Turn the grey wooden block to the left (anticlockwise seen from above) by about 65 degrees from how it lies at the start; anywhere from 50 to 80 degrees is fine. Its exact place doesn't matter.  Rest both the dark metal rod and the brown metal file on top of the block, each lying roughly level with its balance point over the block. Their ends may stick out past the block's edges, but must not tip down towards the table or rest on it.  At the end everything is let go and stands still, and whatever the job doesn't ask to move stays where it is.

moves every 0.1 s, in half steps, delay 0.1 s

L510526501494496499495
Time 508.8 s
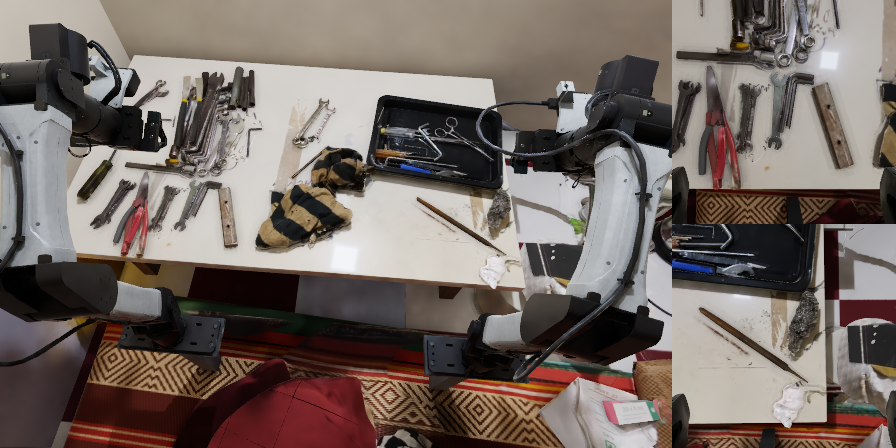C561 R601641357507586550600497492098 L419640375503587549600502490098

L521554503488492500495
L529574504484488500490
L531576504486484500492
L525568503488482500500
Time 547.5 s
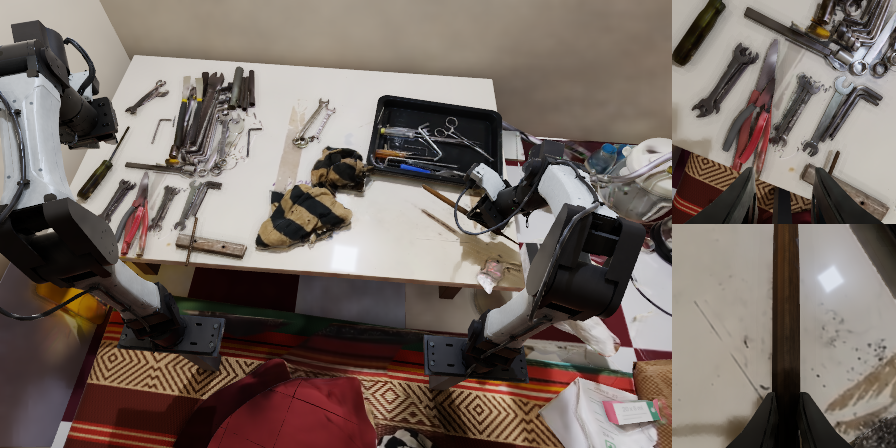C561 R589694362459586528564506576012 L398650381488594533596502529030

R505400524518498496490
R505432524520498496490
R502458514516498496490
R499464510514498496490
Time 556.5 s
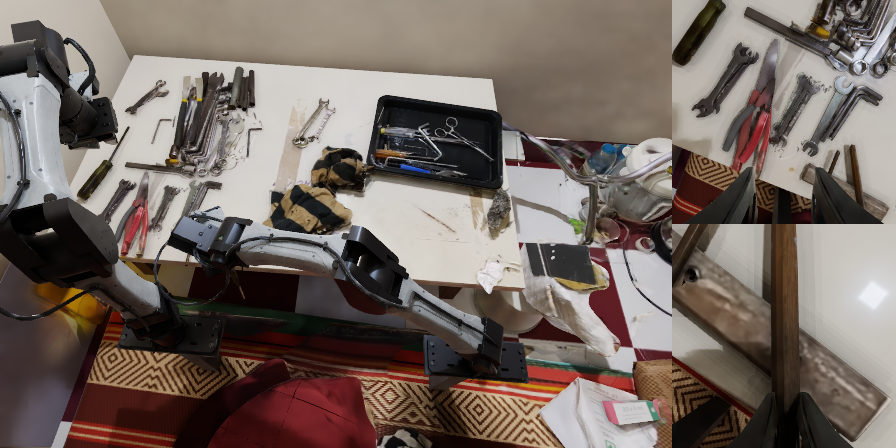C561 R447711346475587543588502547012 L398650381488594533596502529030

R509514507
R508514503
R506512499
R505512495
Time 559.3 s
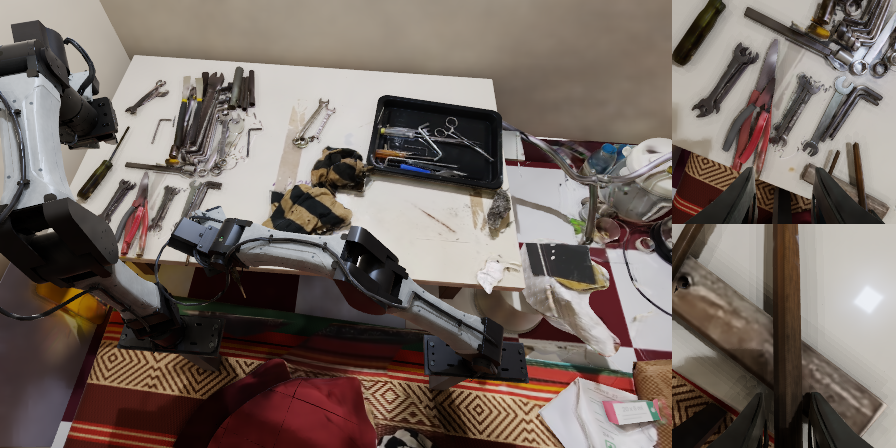C561 R447711346476586545589501546035 L398650381488594533596502529030

R504508503
R504508503
R504508503
R504506503
R504506503
R504508503
R504506503
R504506503
R504506503
R504506503
R504506503
R504508503
R504508503
R504508503
R504506503
R504508503
R504506503
R504490503
R504474503
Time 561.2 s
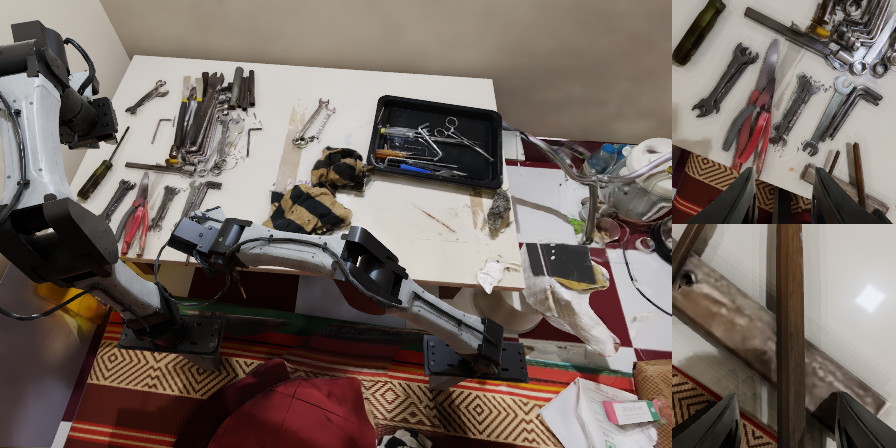C561 R447711346476586545589501546048 L398650381488594533596502529030

R502452504
R491430507505502507500
R487392508508502515500
R487354508513502523500
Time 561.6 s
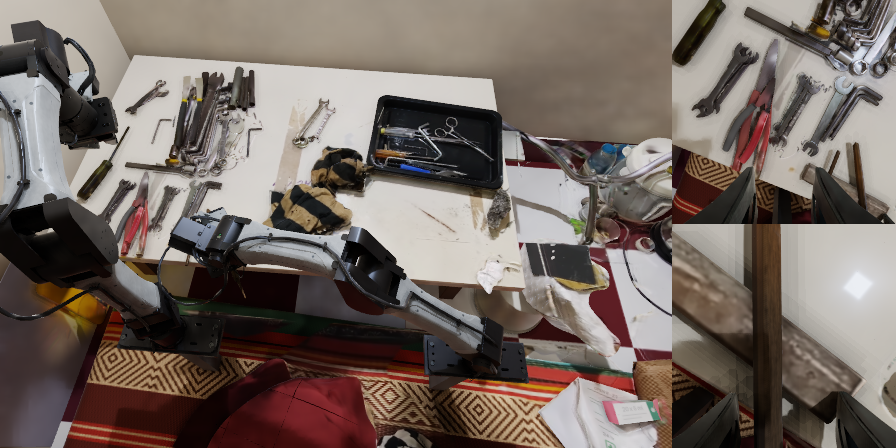C561 R452712345483590541589495546049 L398650381488594533596502529030

R473354513516502528500
R466358518518502530500
R462358519520502532500
R485334510518500530500
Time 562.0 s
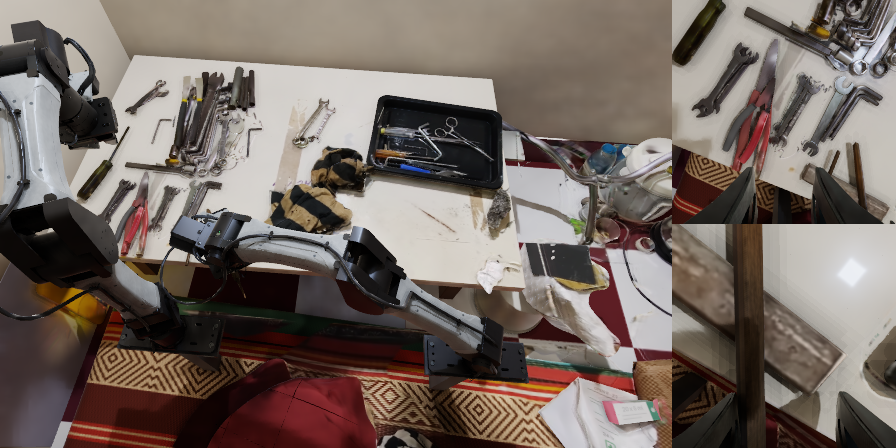C561 R454710343487591538589493546049 L398650381488594533596502529030

R487342510518500528500
R485344510520500530500
R476350515520502532500
R497332506520502528500
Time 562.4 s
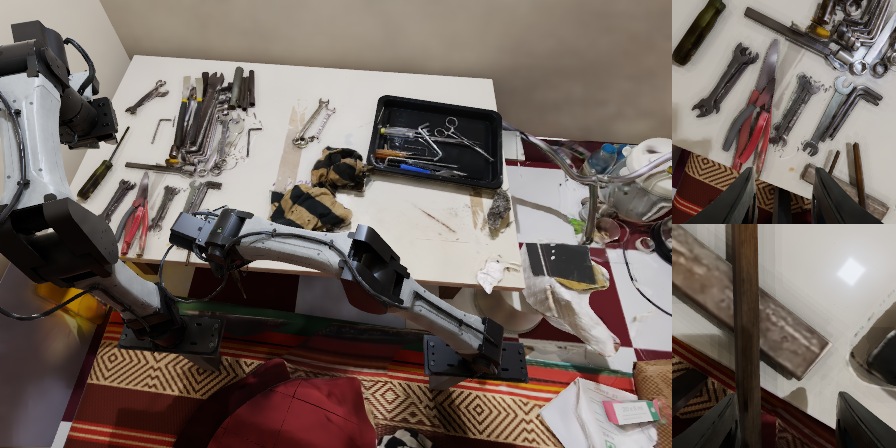C561 R455707343487591538589494546049 L398650381488594533596502529030

R495336507520502528500
R487338510520500530500
R477350513520500532500
R498344502517500526500
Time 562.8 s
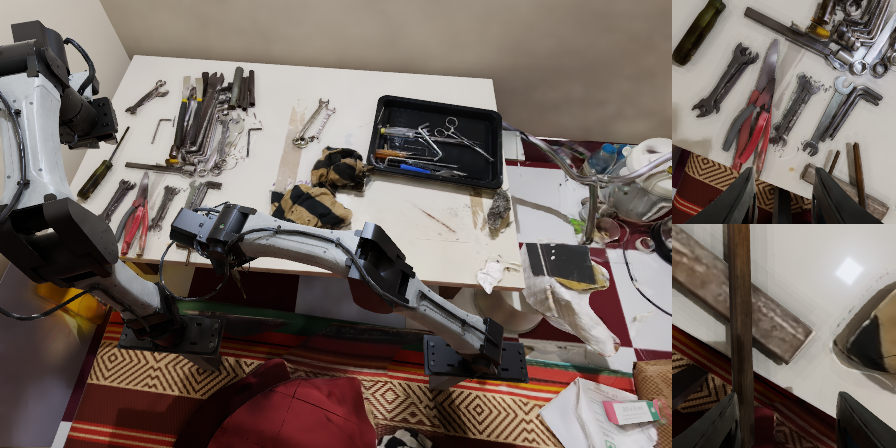C561 R457702342487592538589494546049 L398650381488594533596502529030

R496348502517500526500
R489348507520500530500
R481358510520500532500
R500348502517500526500
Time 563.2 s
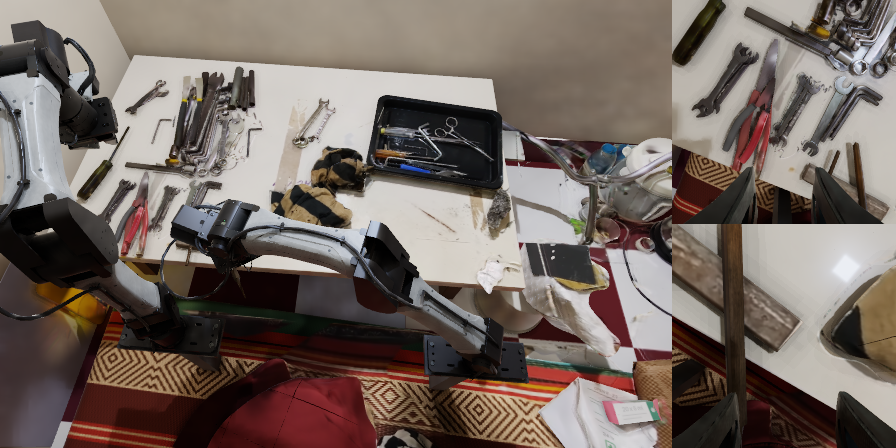C561 R459699341488592538589493546049 L398650381488594533596502529030

R498352500517500526500
R490352503520500530500
R481358508520500532500
R483370510520500530500
